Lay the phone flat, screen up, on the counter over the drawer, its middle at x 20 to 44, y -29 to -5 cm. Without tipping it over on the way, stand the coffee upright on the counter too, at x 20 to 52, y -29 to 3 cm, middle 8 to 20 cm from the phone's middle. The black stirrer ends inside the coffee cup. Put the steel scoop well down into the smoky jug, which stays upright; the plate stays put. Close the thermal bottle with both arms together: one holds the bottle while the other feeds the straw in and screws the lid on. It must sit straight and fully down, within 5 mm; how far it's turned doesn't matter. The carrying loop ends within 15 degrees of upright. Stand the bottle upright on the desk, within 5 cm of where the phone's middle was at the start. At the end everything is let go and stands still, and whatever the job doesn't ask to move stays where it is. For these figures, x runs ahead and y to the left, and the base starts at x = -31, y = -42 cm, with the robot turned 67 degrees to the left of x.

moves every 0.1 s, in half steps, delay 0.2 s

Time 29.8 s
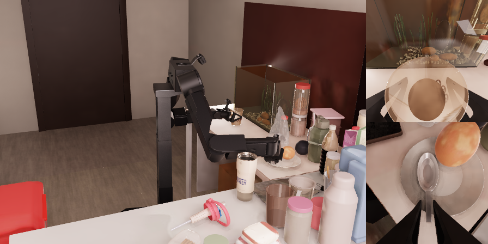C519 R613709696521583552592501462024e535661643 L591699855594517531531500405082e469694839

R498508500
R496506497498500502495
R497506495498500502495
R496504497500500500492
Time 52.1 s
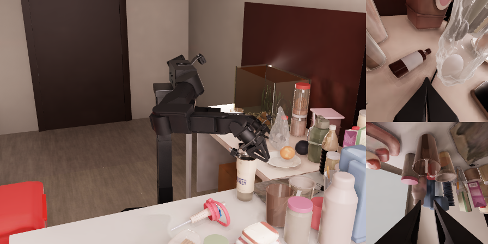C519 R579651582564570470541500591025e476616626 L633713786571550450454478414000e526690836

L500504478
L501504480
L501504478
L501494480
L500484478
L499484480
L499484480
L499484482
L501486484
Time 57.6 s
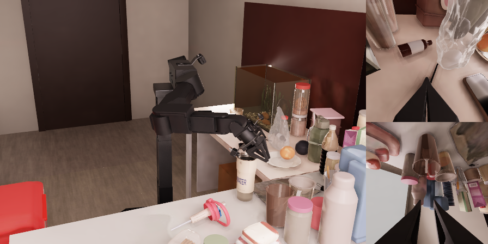C519 R579651582565570470541500591025e476616626 L622713789578550462468479407000e511696832

L462506520495470503500
L473506516497482504500
L484506510497494504500
L494496511
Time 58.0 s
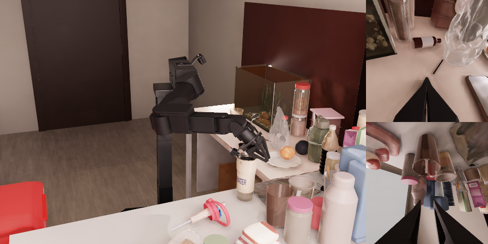C519 R579651582565570470541500591025e476616626 L616713792584549477486478403000e502699826

L496486512
L496470512504504503507
L500454512508510501507
L506454513512518500511
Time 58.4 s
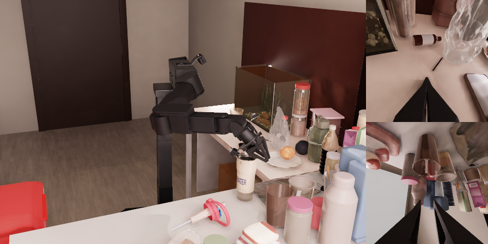C519 R579651582564570470541500591025e476616626 L614713792582552477487478403000e501699826

L513460522518522499508
L521460524520526499512
L520460517516528499508
L518464517518526501511
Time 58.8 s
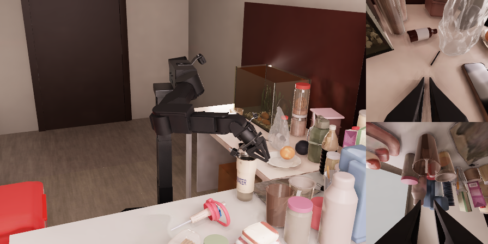C519 R579651582565570470541500591025e476616626 L612713792574561471475485404012e503698831

L515470519520524501508
L516470515518526501512
L516474517518526503508
L519474519512514498500
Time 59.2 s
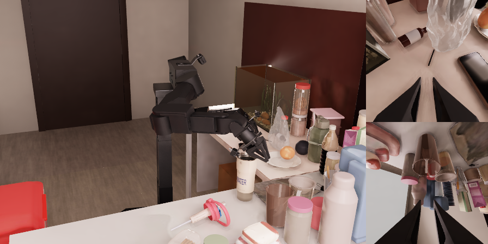C519 R579651582565570470541500591025e476616626 L612710792565567464456495410026e510694840

L517476519505502497500
L511482510
L511480508
L511480508
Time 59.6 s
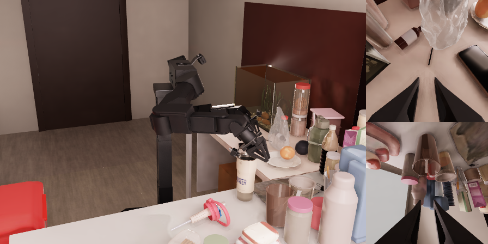C519 R579651582565570470541500591025e476616626 L612709793560571463448499415031e515691845

L513480508
L511480508
L507486507
L501492504
L502494502
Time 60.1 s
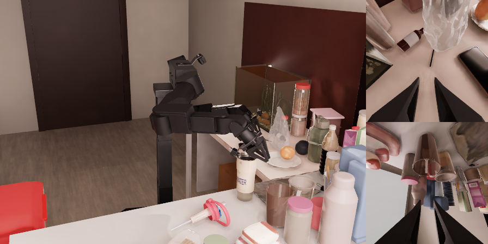C519 R579651582565570470541500591025e476616626 L614708794560571463448500414031e515690845

L502496502
L502496500
L502496500
L502496500
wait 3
L505500495498502498500
L510502489497506495500
L519508483497510495500
L524518479496510497500
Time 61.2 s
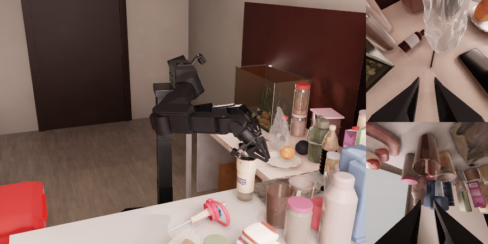C519 R579651582565570470541500591025e476616626 L615707794562569462447500415031e516690846

L524524474496510497500
L523524469496512497500
L519524469496512497495
L519520473496510497495
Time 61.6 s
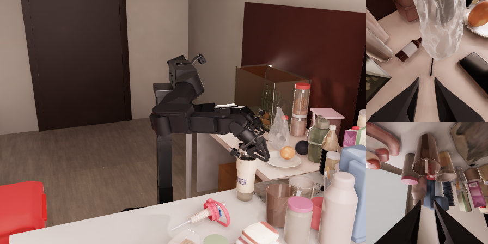C519 R579651582565570470541500591025e476616626 L620708791562564455441501419032e520688846

L513518472496508499500
L508512475
L504512474
L503512470498506500500
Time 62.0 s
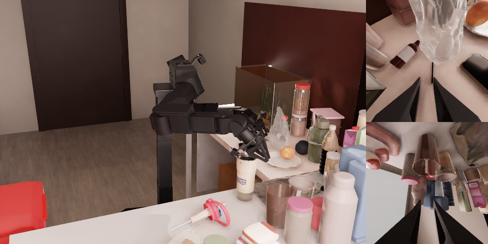C519 R579651582565570470541500591025e476616626 L623710789562561451437501423027e524687847

L502512472498506502500
L501514478
L500512478
L498514477
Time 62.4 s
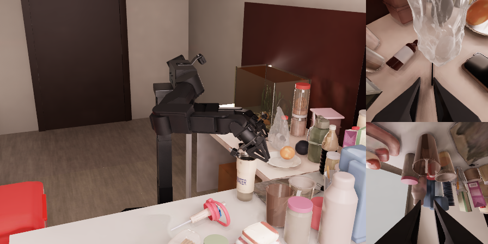C519 R579651582565570470541500591025e476616626 L624712788561561449436501424027e525686846

L498516475
L498512477
L496512477
L495512479500502502495
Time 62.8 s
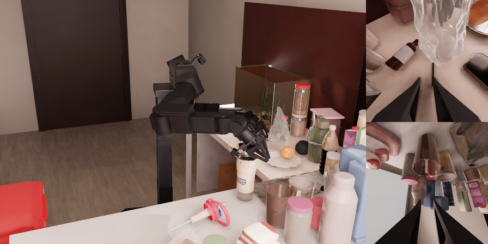C519 R579651582565570470541500591025e476616626 L625713788561560449436501424027e525686846

L495512479500502502495
L493512479500502502492
L494512485500502502492
L495510491500500502492
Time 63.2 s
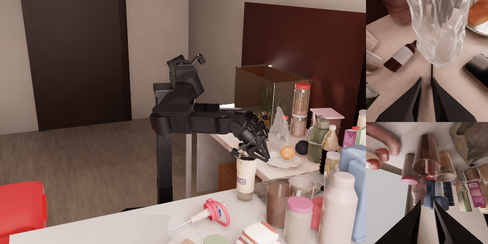C519 R579651582565570470541500591025e476616626 L625713786561560448435501424020e525686845

L496504497500500502494
L497502495500500502495
L499500496500500500495
L499500496
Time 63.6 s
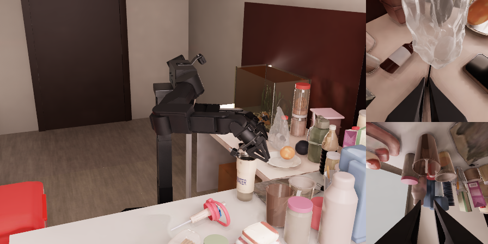C519 R579651582565570470541500591025e476616626 L625714786561560449435501424007e526686845

L497500495
L497500495
L497500495
L497500495
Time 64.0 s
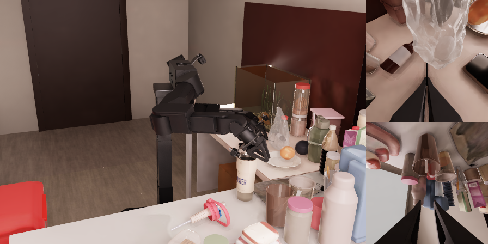C519 R579651582565570471541500591025e476616626 L625714786561560449435501424003e526686845

hold
hold
hold
hold
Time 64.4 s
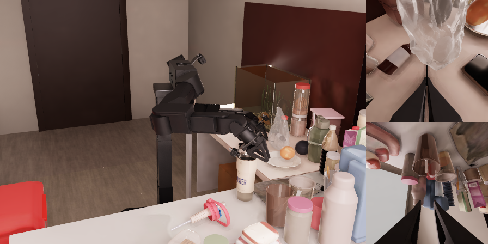C519 R579651582565570471541500591025e475617627 L625714785561560448435500424003e526687844

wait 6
R489500518504498501500 L497496506
R478502539 L493492507
R465500557506498501507 L489486508
R463500569508496501507 L488482512
R466498574508494501500 L489480518
R480500551506494501500 L498480522
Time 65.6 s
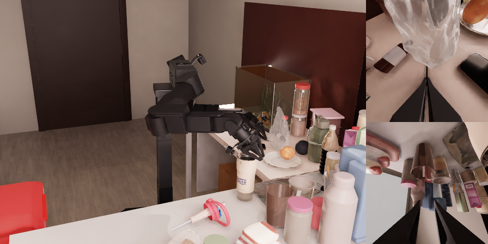C519 R574651589564572473542497591030e470619629 L622714783560561448434500425003e524687844

R476502549504496503505 L496472526
R469504556506498503505 L488464526
R458506570508494503500 L483460530
R472504546506496503500 L494468525
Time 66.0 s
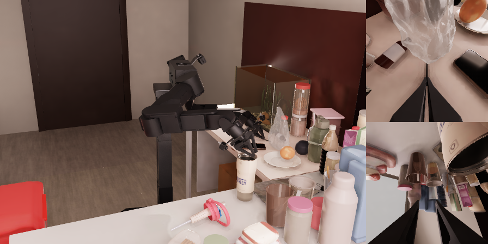C519 R568652599563574477541494591035e463621632 L619712785559562448434500425003e522688845

R477506545503496505505e477514517 L496464538502498500500
R472510558507496505505e474516520 L491458555503496505500
R468512572508496503500 L493452572506494501500
R480508547504496501500 L498464550504494499500
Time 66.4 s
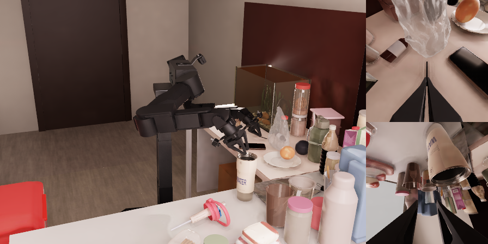C519 R562654609561577482539491591039e457622636 L615709788557564448434498425003e519688848

R489514553506492503506 L496466548506494501500
R484522562509494506506 L491462557507496505500
R478528575513494506500 L493452580509494506500
R484518552510496504500 L502462563506494501500
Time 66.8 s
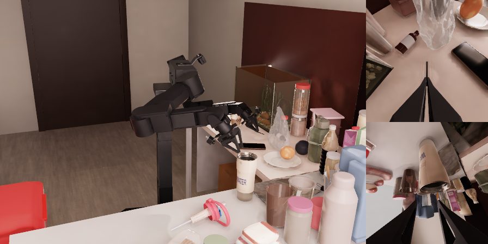C519 R557656619560579485538488592044e452624640 L611705797554569452435498424003e516686854

R494522550508494503507 L504456553506494499500
R498530561512494504507 L495452556507494505500
R496538576515492505500 L494444576509492506500
R500520553510494502500 L507450558508492499500
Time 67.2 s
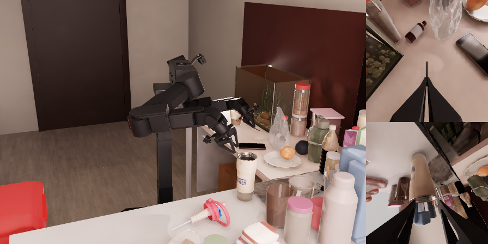C519 R554661629557582492537484592050e449625642 L607703807549576457438497422003e514683859

R508522550510496502506 L506446552507492497500
R515530557514496502506 L493444554508494503500
R521538574516490503500 L490438573511492506500
R516520549510492500500 L503446555506492499500e505448556
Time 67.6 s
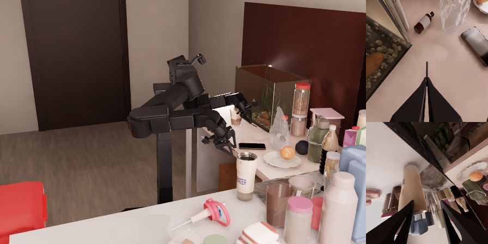C519 R553668639554584499537478590056e450627642 L603699817545582464441496419003e512680865

R525518549510490502506 L505442547505492497500e505442559
R532524554512492502506 L483448554513496506500
R539532571514488502500 L482442560511494506500
R527518549508490499500 L496450536506496499500e502442549
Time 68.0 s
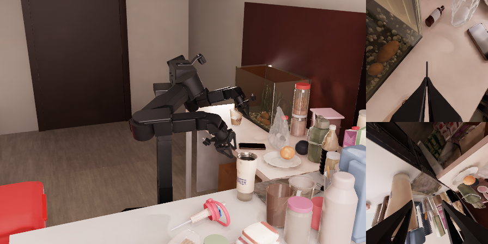C519 R556674648552585507535471589061e453630640 L600693828541586470447496416003e511672874

R527518547510490502505 L497446542507494497500e499430557
R534524552512492504505 L479444555511496506500
R545528564512488504500 L476440559511492506500
R545526562510488504505 L477442555511490508500e491426547
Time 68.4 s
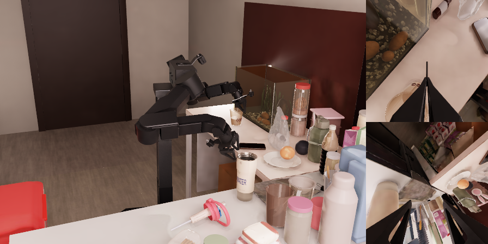C519 R560680657550585516532465588066e461633636 L595687837536590476450497413003e509663883

R540526557509490506505 L478442551511490508500e492418549
R537522550508492503500 L477452555517492509500
R528514531504494503500 L486468526507496505500
R521512524503494505505e543494485 L492476513503498505500e502448523
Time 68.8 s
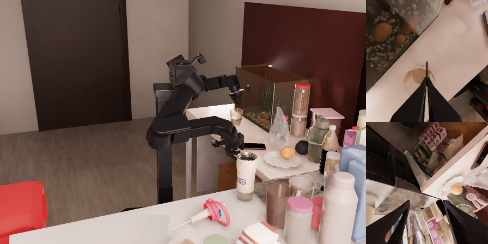C519 R568686669547585525528459587071e474637631 L589681848528595485458499409003e506651891

R521512518501496504505 L491476517505496505500e504438525
R522512514 L494474527510496504500
R518510511502498502500 L496478514506498503500
R515510508 L499480508e506456515
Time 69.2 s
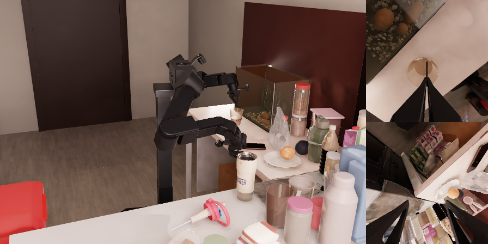C519 R571688675544585528526457587076e482638629 L585680851522597489461499408003e505644894

R516508503 L498478512504500501500e503448517
R516506503500498502500 L497478522508498503500
R514506504 L498480510
R516506503 L501482508502498500500e504458511
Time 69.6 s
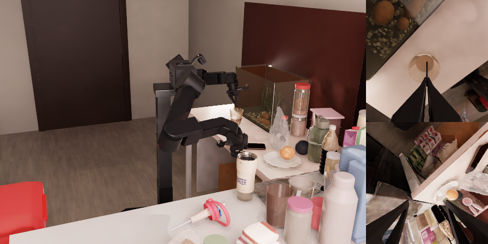C519 R573690678543585530525456586076e486639628 L583679853518598492462499408003e506638897

R512504500500500502500 L500482510e506448513
R509502495 L504478515
R508502489 L503480505
R507500491 L506482499
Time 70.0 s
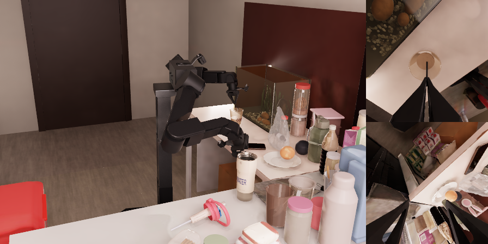C519 R574691680542585531524456586076e489640628 L582679854516598493462499407003e506633898

R507500491 L506482499
R507500491 L508482501
R505500493 L506486501
L502490502
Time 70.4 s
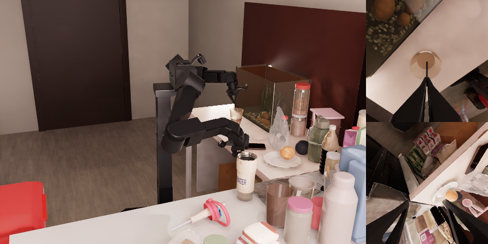C519 R575691680542585531525456586076e489640628 L582678854516598493462500407003e506632898

L500494502
L500496502
hold
hold
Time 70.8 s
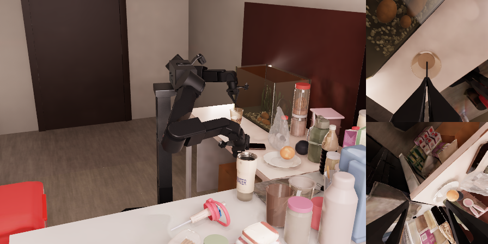C519 R575691679542585531525457587076e491640628 L583677854517598493462500407003e507631898

hold
R516510525501496504500 L500510502501500504500
R531522547501492506500 L500520502503500509500
R530516541499492504500 L504520501503498509500
R524520540501494508508 L508536501504498513500e533486495
R526528551500492510508 L511554498507500519500e548490489
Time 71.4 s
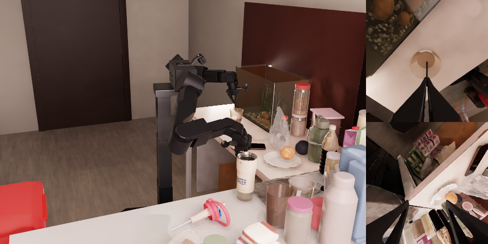C519 R579693685539586533523456587076e499642627 L582679855514599494462500407003e508631898

R527514537499492504500 L506542499506500515500
R521516534497494506500 L511544492501500508500
R520526542496494510500 L509550493503500509500
R535518562499490506508 L507564491501500508500e536500490
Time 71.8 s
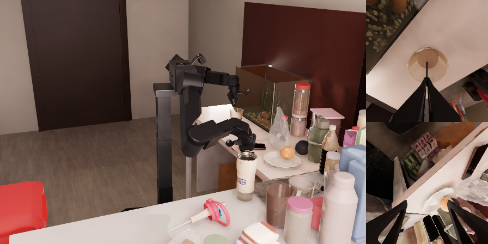C519 R584697693533588534521458588083e513646629 L582686856505600499463501407003e512629897

R530522566499490508508e580534535 L504562486499502506500e532494491
R523524572500488512508e581530537 L502552500503502505500
R524518569498490510505 L508548499
R525514575499490508506 L503538492
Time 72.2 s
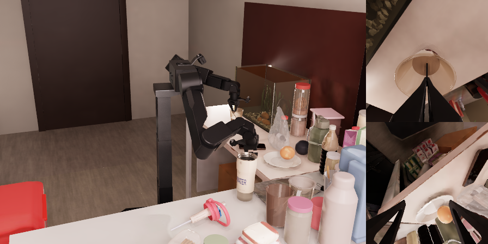C519 R589702702525591533518462591091e527651634 L582696855501600500462500407003e516629896

R517514582498488512500 L498526486
R517510584496488512500 L498518488499502504514e519492495
R517506584496486510500 L500516488499500504514e521486495
R511504558499490506500 L503506494500500502509
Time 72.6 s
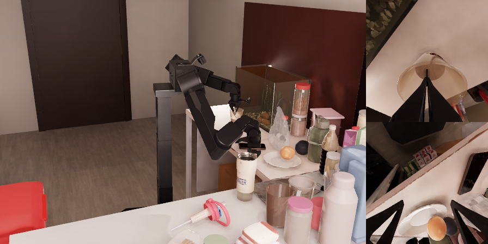C519 R593704715515594531515466593097e542655643 L583700856502600500463501407004e517630896

R509502556497492508500 L509484495
R506502566492492511500 L505470495
R509496568497492506500 L505470495
R503494573495490505500 L507448497e505456507
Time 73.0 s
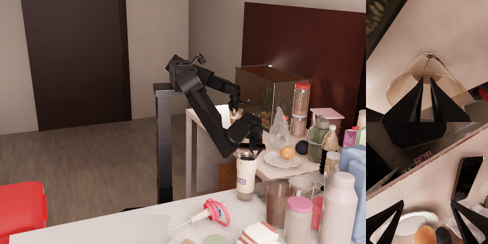C519 R595705726506596528512471595098e554656652 L582701856500600501463501407015e519628896

R500498567488492510500 L503430496e501444508
R508490564491492507500 L499436504
R505486574489494504500e573470578 L482448509499498494507
R495492570481496507500e579458591 L472446508498496489507
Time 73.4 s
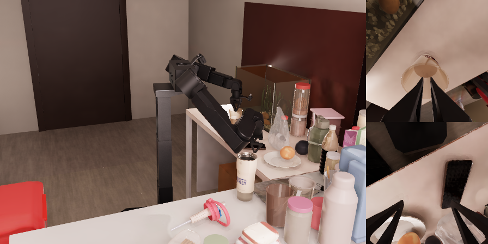C519 R596704738499597523509477597098e568654664 L585690854502600499462500407015e519623896

R499486569485492506500 L478444509498496488500
R496480574483494503500 L477460506493496481512e451454517
R489520567475500506500 L469478505490492472512e436454518
R497520556486496502500 L461490514498494486507
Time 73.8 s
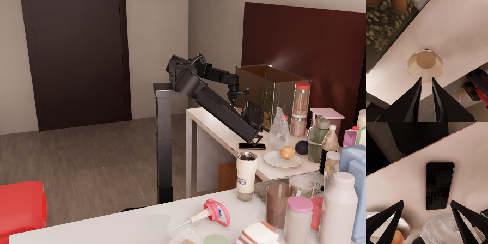C519 R596702750494599511508489599098e581648680 L582682855509600497464500407024e513618899

R493514529 L469500503
R496500499 L486504498
R495498495e494484499 L488506496
R488498498e494478501 L488506496
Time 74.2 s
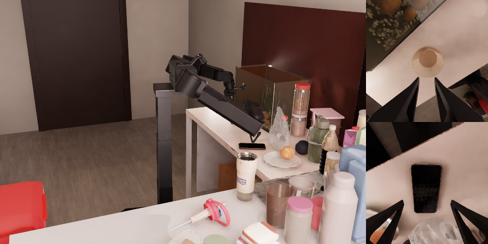C519 R596702759493600503506497600098e587646693 L579679857520598496468502405032e506614901

R492478497e494472501 L484500499499500506500e504472499
R492460501e498466500 L490488498e504470499
R490488511496502501500e495482519 L490508498498496500500e502474498
R494492511e495482519 L496498497e502472498
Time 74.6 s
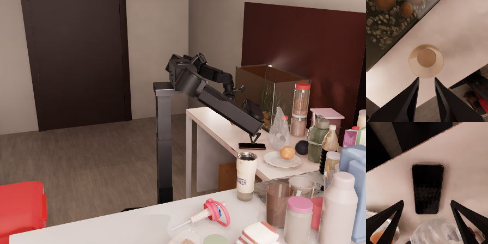C519 R596703758492600503507498600098e586645693 L577682857519598495467502406032e506613901

R484488510e495480515 L485490495e502470498
R482474513e496472512 L496472497e502464500
R486466512e499474508 L496466497e498466500
R484470512e497484508 L480470499494496487512e466460507
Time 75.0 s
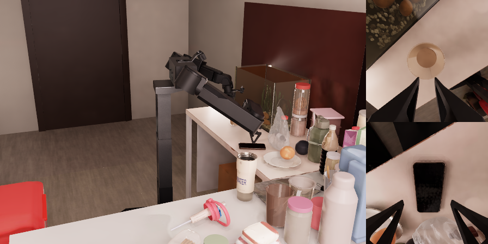C519 R597703757493600500509500600098e586643693 L577684857520598495468502405032e505612901

R486480512e496492510 L465474500491492470512e438454510
R482490513e496498510 L438484510490490472518
R484498514 L439496515490490472512
R484504514 L441520503490492474516
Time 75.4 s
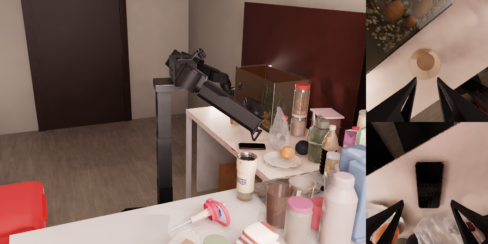C519 R597699757493600500509501600098e585641693 L577679856537593491471502404046e501608902

R477510515e496504510 L446522497490492474510
R480508513e498502510 L449524500492492476514
R484506514e499500508 L457526501494492475509
R490500511 L462530500494492475512
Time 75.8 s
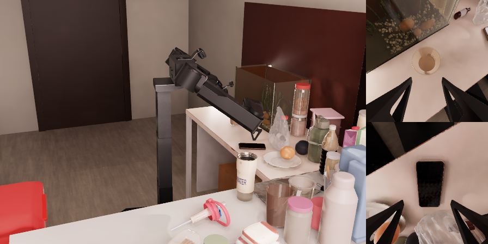C519 R597699757493600500509501600098e585641693 L572679857560579488478502403066e490603903

R491500509 L464532498492492474508
R491502505 L469534501494492475510
Re502490500 L475540502496492475506
R502496500e504486501 L482544501494492473509
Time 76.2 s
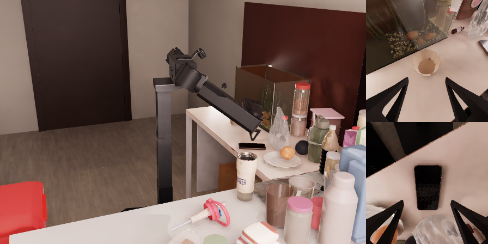C519 R595699758492600500508500600098e585642694 L569682857579560488483502401080e489604903

R500496500e504486501 L487550494494494473506
R504492501 L485542496496496489500
R502496500 L486538500497496493506
L491526503497494481506
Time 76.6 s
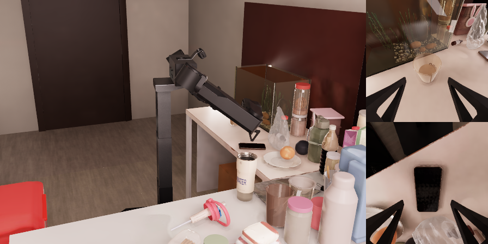C519 R595700758492600500508500600098e585643694 L569686856591540489488502401089e492611902

Re502488500 L488538496496496485500
Re502488500 L486534496
Re502488500 L487526504499496496506
Re502488500 L489524504498494488506e497532491
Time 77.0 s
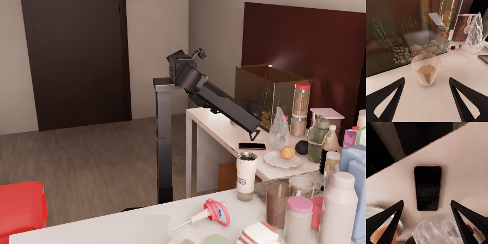C519 R595700758492600500508500600098e585643694 L569689856596528490489501401094e495618901

Re502488500 L488534498498494488500e500544488
Re502488500 L496526499496494485500
Re502488500 L498514502499498492500
Re502488500 L495510505
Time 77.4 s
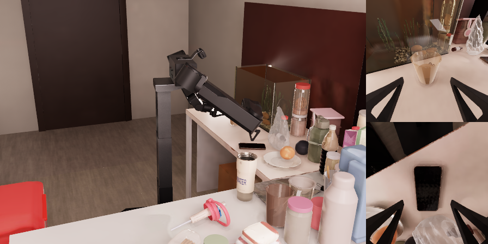C519 R595700758492600500508500600098e585643694 L568693856598518492492500400100e495624900

Re502488500 L493506503
Re502488500 L493504503
Re502488500 L493504503
Re502488500 L493504503
Re502488500 L494504501
Re502488500
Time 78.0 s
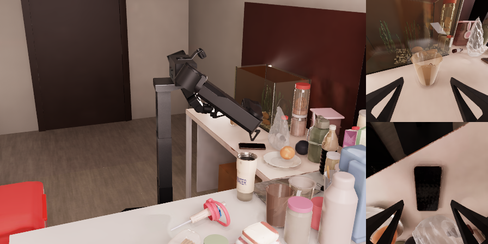C519 R595700758492600500508500600098e585643694 L569694856599516493493500400100e495626899

Re502488500
Re502488500
Re502488500
Re502488500
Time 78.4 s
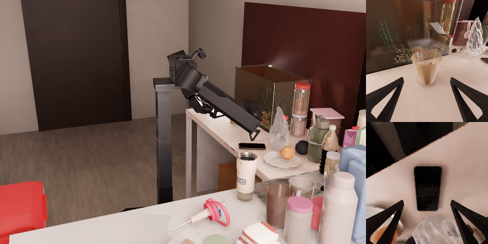C519 R595700758492600500508500600098e585643694 L568694856598516493493500400100e495626899

Re502488500
Re500498500
R500500500498498500500e502496502
R500502500498496502500e504492503
R500506500496494501500e507486505
R504506499496492501500e511480506
R510502500496490499500e513472506
R513502496494492497500e515470508
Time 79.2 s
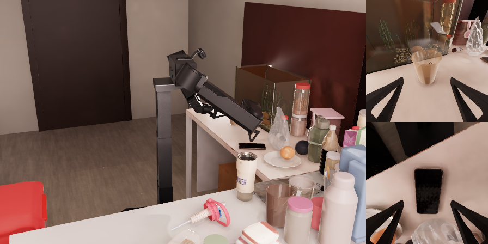C519 R593701759490599499505501600098e585642695 L568694856598516493493500400100e495626899

R511506496494492499500e515468508
R511508498496492499500e517466511
R513508496494492499500e517462511
R513506496496492499500e517460511
